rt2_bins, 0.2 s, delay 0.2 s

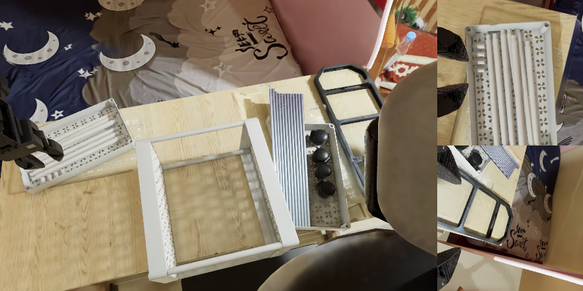R 367 -444 192, 73 32 -60, 37 -93 -4, 92. L 460 509 93, 10 2 -100, 23 -97 0, 33. Camera 82 159 767, 44 -10 -89, -21 -98 0

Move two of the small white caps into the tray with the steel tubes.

0 128 128 128 128 128 128 0 125 142 125 129 128 130 163
